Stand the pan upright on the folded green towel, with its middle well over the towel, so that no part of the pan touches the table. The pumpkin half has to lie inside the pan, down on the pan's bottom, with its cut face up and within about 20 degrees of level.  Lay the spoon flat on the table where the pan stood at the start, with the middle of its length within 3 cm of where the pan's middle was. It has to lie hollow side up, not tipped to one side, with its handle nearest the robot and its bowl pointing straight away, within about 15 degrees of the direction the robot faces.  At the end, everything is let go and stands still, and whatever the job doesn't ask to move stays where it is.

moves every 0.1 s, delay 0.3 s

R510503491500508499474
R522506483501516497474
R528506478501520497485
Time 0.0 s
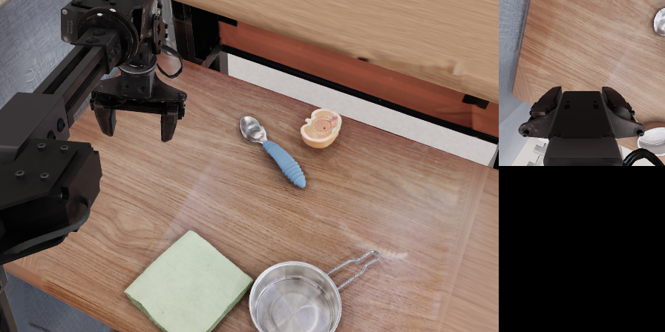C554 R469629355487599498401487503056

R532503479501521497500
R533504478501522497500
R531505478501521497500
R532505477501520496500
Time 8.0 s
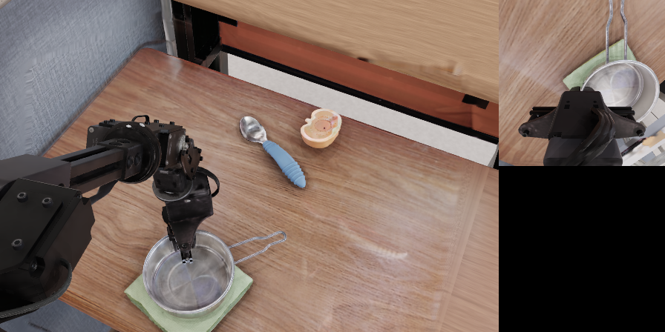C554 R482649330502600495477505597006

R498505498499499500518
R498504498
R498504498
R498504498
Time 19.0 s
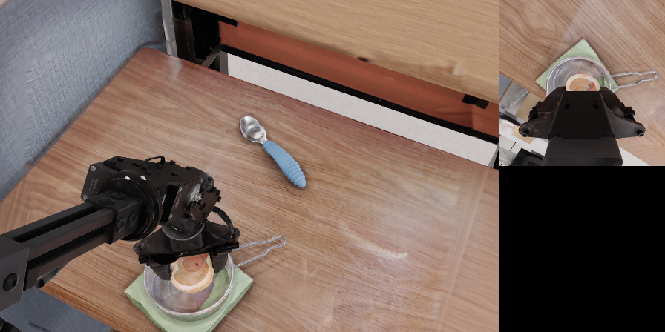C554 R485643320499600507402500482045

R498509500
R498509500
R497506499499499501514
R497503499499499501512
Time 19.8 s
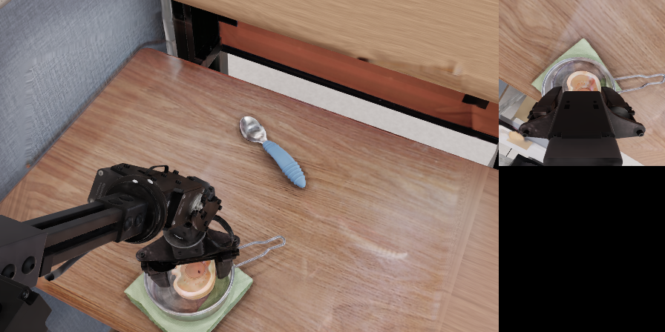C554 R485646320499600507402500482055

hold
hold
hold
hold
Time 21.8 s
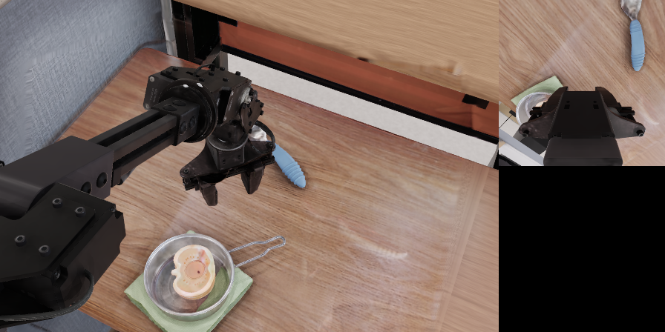C554 R497637344499600506408501461038

R521505528498493499500
R514505515498496499500
R513507512498498499500
R514506514498497499500
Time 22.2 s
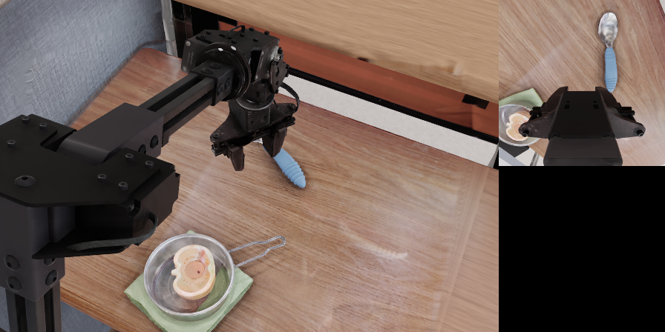C554 R503638356499600504413501451038

R515507515498496499500
R511506507
R508507504499499499500
R507508502499498499500
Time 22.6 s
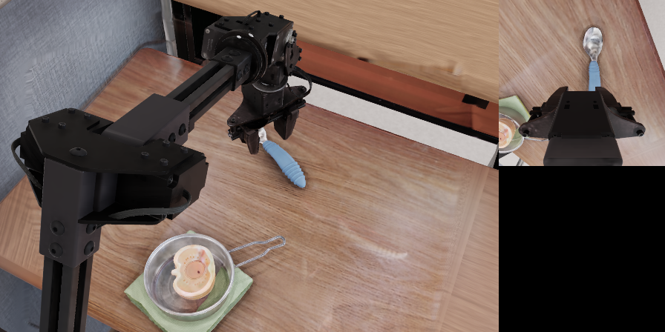C554 R507640363500600503416501446038

R507508501
R507508501499499499500
R507506501
R507506501499499499500
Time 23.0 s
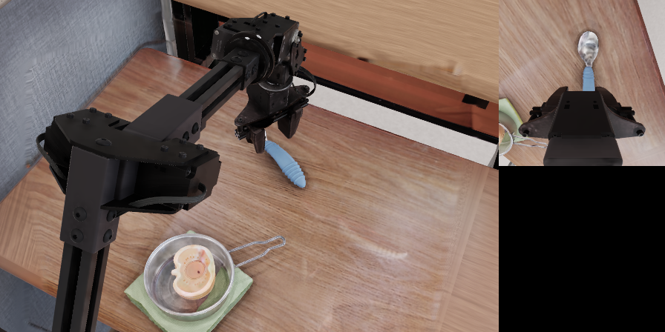C554 R507644364499600501417500444038

R507506502
R506505502500499499500
R506502500
R505499500
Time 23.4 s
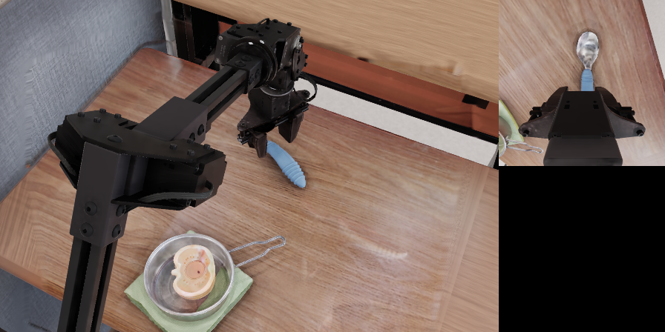C554 R508646365499600500418499442038

R505499499
R505499499
R505498499
R504499499
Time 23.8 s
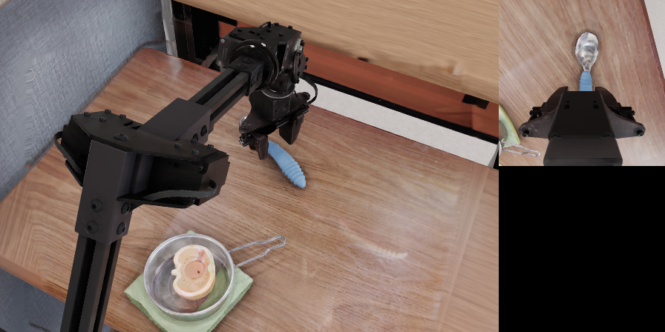C554 R508647365499600500419499441038

R503499500
hold
hold
hold
hold
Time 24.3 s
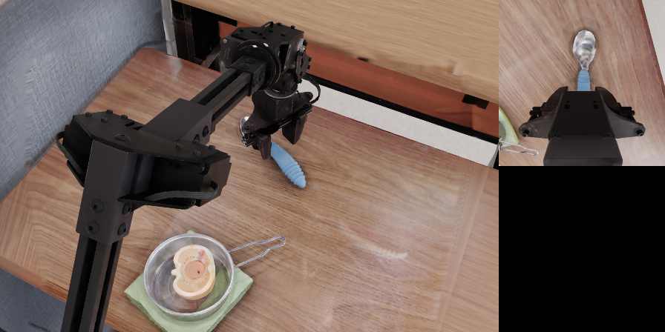C554 R509647365500600500419500442038

R503509496498502500500
R506519492498504500500
R503521494499503501500
R499519497
R497511500499501501462
R497505500499500501462
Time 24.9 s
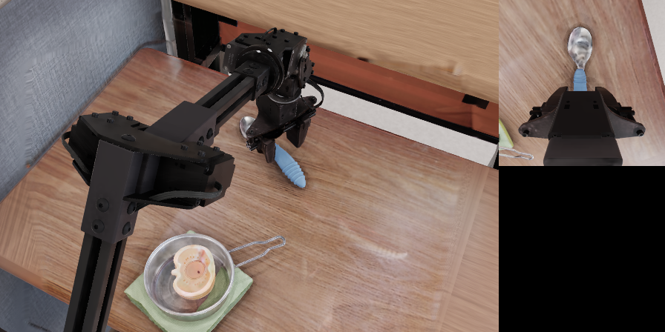C554 R511651365501600500418501443038

R497502500500500501477
R497501500500501501479
R497501500500501500479
R497501500500500500479
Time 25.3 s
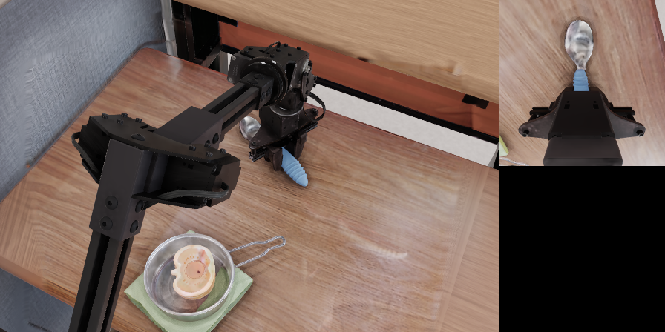C554 R511654364500600499418500443022

R500492501
R502482502501501499490
R503473501
R502468500
R502474502
R502486502
R501494500
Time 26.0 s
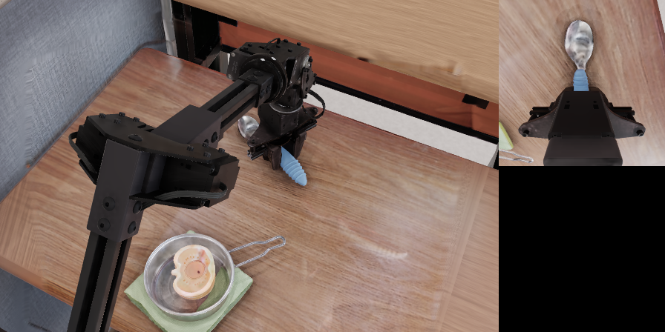C554 R511649364499600498418498443022

R501495500
R501495500
R501495500
R501496500
R501497500
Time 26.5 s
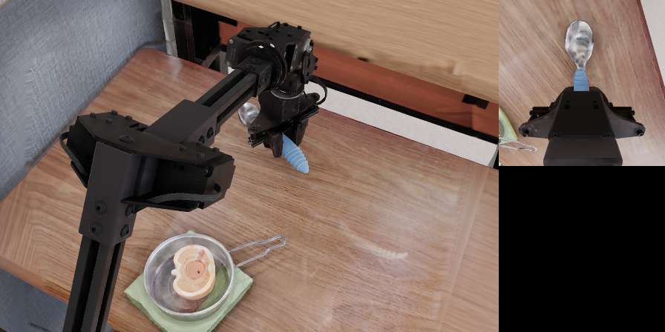C554 R511647364500600499418500443022

R501498500
hold
hold
R500490493500507500490
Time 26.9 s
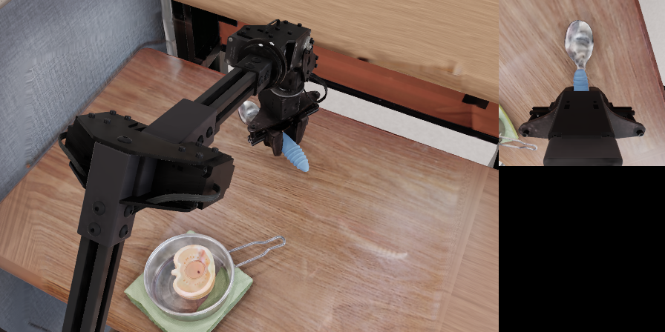C554 R511646364500600500418500443022

R500481486500513500490
R501481477501514500490
R501488470500515500490
R501495467500515501490
R501497468501515500490
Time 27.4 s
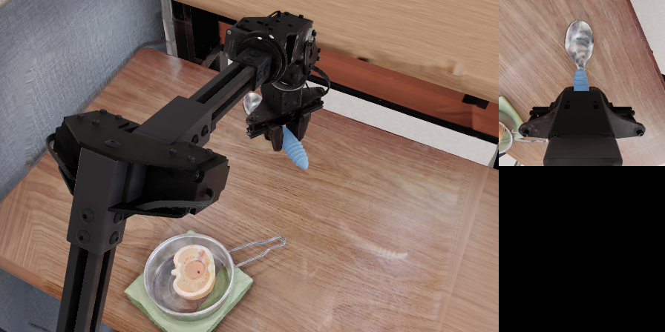C554 R511640360500600500410500456022

R501498467501515500490
R500499467501515500490
R501500467501515500490
R501500468501515500490
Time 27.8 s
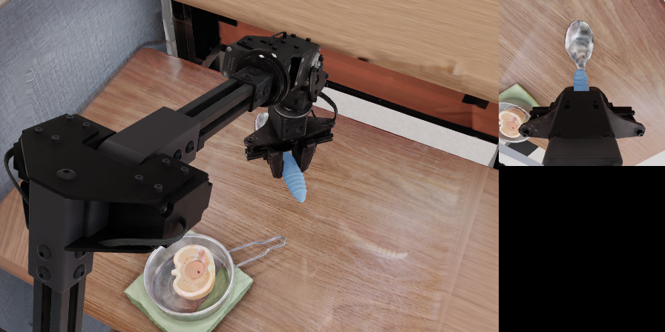C554 R512639347500600498403500476022

R501500467501515500490
R500501467501515501490
R500501467501516501490
R501502467501516500490
